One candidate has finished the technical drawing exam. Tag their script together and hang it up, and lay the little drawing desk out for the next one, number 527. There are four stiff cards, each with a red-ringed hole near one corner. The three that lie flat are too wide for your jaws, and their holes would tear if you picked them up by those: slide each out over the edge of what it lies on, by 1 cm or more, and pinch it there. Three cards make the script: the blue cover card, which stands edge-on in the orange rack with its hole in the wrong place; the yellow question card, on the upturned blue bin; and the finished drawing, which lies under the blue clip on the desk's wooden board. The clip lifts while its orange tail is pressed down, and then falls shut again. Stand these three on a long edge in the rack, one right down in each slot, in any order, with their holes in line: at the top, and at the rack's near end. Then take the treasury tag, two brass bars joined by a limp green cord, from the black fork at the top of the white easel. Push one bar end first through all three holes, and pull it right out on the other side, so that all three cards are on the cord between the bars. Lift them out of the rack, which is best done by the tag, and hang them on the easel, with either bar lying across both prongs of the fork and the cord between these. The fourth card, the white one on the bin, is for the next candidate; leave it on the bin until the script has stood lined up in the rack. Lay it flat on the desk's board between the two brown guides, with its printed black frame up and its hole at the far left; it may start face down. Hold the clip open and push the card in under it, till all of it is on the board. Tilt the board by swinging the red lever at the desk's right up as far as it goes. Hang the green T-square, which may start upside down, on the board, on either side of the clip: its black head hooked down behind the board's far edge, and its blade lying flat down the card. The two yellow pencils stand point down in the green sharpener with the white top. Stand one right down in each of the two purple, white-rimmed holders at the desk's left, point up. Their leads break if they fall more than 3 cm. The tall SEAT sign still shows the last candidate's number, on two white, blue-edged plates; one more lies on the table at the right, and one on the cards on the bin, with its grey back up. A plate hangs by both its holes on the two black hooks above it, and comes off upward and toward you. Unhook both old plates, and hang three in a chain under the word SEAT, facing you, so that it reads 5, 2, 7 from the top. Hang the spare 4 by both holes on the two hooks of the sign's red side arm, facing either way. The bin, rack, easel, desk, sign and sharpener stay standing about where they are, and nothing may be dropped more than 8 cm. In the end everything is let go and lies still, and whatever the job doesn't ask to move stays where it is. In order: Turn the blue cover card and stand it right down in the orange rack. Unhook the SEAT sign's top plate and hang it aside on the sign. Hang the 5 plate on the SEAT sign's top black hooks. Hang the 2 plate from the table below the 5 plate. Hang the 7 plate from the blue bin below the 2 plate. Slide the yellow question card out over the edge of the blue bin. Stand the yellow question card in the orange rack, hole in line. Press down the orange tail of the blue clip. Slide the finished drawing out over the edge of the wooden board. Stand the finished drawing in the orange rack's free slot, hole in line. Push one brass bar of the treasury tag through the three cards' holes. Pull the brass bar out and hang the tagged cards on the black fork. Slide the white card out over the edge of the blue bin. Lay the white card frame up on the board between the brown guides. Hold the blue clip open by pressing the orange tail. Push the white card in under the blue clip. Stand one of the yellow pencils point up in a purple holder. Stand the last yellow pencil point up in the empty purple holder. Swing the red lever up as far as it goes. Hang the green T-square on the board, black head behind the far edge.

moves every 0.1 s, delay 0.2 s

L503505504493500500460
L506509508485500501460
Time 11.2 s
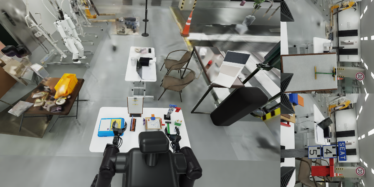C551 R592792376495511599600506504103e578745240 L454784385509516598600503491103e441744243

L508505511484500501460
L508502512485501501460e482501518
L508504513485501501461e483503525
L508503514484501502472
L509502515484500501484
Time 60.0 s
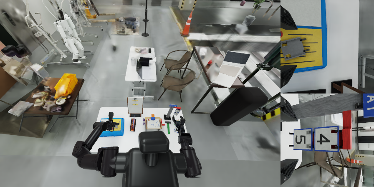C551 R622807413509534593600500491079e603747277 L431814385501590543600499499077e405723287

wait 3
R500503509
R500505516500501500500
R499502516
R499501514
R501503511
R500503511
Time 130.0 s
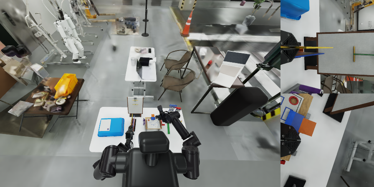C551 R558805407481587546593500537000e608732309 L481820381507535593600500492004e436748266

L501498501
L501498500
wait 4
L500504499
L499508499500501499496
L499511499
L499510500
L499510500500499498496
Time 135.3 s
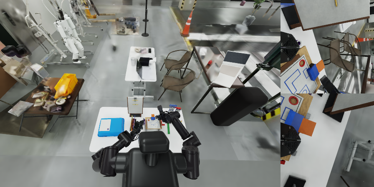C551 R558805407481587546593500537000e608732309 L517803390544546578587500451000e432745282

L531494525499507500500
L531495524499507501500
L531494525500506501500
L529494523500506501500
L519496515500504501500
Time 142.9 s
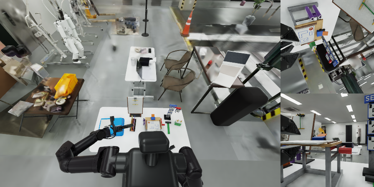C551 R554810360472504596502600497023e595744244 L488764362586534539548418467025e390698276

R498505501
R499503501e503501507
Re505500504
hold
hold
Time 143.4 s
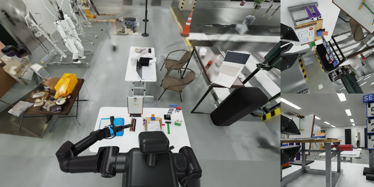C551 R554812360473500596500600500023e593746248 L488764362586534539548418467025e390698276

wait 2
R498499507500501500500
R495499514
R493498518500502500500
R493497518500503500500
R494498512
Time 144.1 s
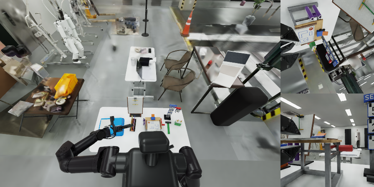C551 R553812364474500596500600500023e593747250 L488764362586534539548418467025e390698276

R496499506
R499501502500500500477e505500505
R500500500500500500477e505500505
R499500500500499499484
hold
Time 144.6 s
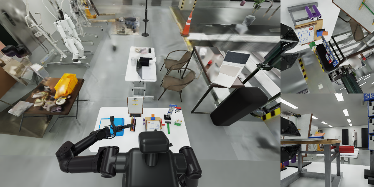C551 R551811368476499597500600501004e591748253 L488764362586534539548418467025e390698276

hold
hold
R500489490
R500479479500499500497
R500485480
R492488483502492501497
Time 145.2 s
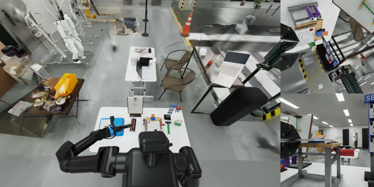C551 R551807365475499597500600501004e595747251 L488764362586534539548418467025e390698276

R483481485505485502497
R481479486507482501497
R481481487506481501497
R480481490506481501497
R481480491507482501497
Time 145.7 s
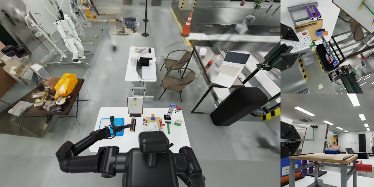C551 R544800358456493590497600506004e603743249 L488764362586534539548418467025e390698276

R480480490507482501497
R480480490507481502497
R481480491507481502497 L487499491497506498500
R482481492507482501497 L475497483493512496500
R490488496504490500497 L476500492495507499500
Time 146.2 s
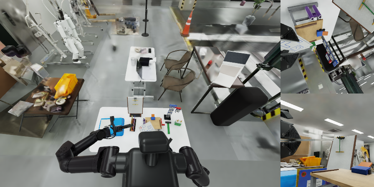C551 R533790352430482569490598515004e613741257 L488764360587533537546417467025e390697277

R489488496504489501497 L480497496496507499500
R483485490505484502497 L480497486493513496500
R482482493507483501497 L485500492492513496500
R485483495507485501497 L498499498493511497500
R488487496505489501497 L505497500496508497500
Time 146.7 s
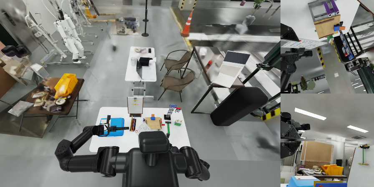C551 R525783348415476547484597520004e616740267 L478764352594532513535411470025e391697280

R492491497503492501497 L508498504498506497500
R493493496502493501497 L510502502497505498500
R494494497502494500497 L511502502498504498500
R495494498502495500497 L508501501498503499500
R496495498502496501497 L507501500498503499500
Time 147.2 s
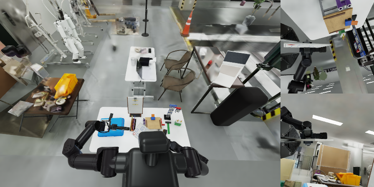C551 R519778346408472529479595523004e617740275 L481765351596528498527407473025e396708286

R496496498502496501497 L507502501498503500500
R496496498502496500497 L507502500498503499500
R496495498502496501497 L506502500498503499500
R497496498 L503501500
R498499500
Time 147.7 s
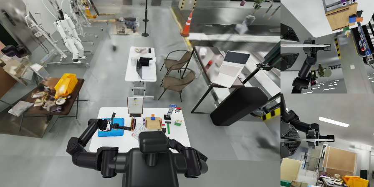C551 R518776345407471522477594524004e616739278 L485765350596527492524406475025e398712290

R499499499
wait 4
L507503499
L512505498
L514504497
L512503497
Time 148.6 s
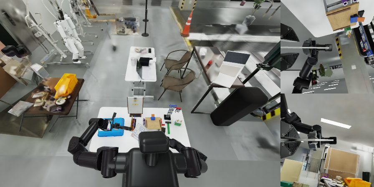C551 R517775344407470521476594525004e616740279 L487766350596527491524406476025e400714291

L510503497
L509502498
L508502498
L508502498
L507502498
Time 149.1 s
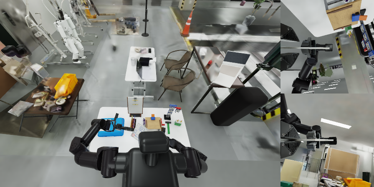C551 R517775344407470521476594525004e616740279 L491768349596527491524406476025e401716291

L505501498
L504501499
L503500499500500500474
L502500499500500500474
L501500500500500500482
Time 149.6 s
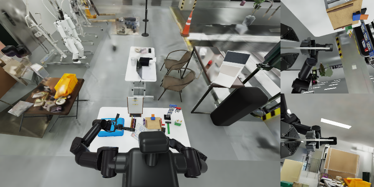C551 R517775344407470521476594525004e616740279 L493769349596527491524406476022e402717291

hold
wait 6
R500500500500500500521
R500500500500500500521
R500500500500500500518
R500501500499500499507
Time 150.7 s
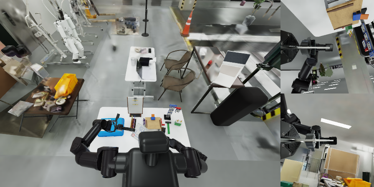C551 R517775344407470521475594525017e616739279 L494769349596527491524406476004e402717291

hold
hold
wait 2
R514507500499502499500
R528512499497504498500
R524512499497503498500
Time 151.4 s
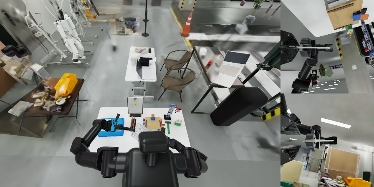C551 R517775344407471521476594524023e617739278 L494769349596527491524406476004e402717291

R510511505494506497500 L498502510502498507496
R500510511490510495500 L496505519504495515496
R498511511489512494500 L495502524505494517496
R497511510489512494500 L495502523505494517496
R497511511488512495500 L495502523504494517496
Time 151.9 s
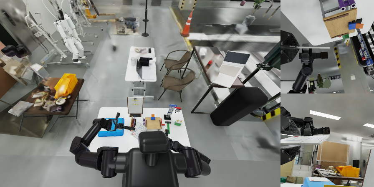C551 R524782347409480536485598515023e620737273 L493771354591540497538411475004e401716292

R497511511488511495500 L495502524504493517496
R496510511489512495500 L496502525505493518496
R495509512489512495500 L497502523505494517496
R494509510489512496500 L498502523505495517496
R495509512490513496500 L498503524504495517496
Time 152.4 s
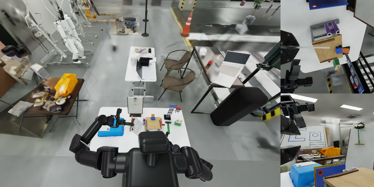C551 R523788354418499557497600496023e619738264 L489774366573568512568431475004e402714295

R495509512490514497500e480509477 L500501524504495517496
R495509512490515497500e476510477 L499501524504494517496
R495509512490515497500 L500501523504494517496
R494508511490514498500 L500502523504495517496
R494508513491515498500 L501502523504495517496
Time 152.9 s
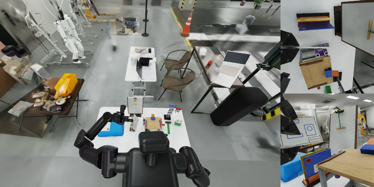C551 R522795361435518574501597477023e611741255 L486777379545586525589459481004e407716303

R494509513491515497500 L499502524504494517496
R493508511491514498500 L500503523504495516496
R494506510492512498500 L499503521503496514496
R494504508494509499500 L501502515502497511496
R495500504498504500500 L501505509502498506496
